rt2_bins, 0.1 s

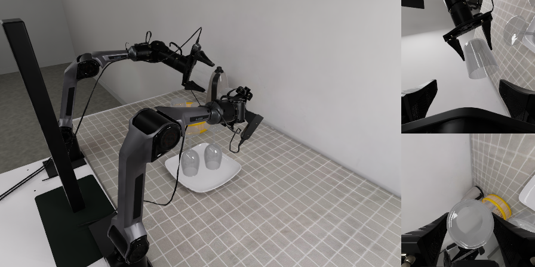R 501 -123 261, 67 64 -38, -58 12 -81, 76. L 475 18 327, 41 -86 -30, -19 24 -95, 100. Camera -98 -715 684, 50 67 -54, 80 -60 1

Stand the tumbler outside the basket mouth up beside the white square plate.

0 127 132 132 139 133 126 75 128 128 128 128 128 128 0
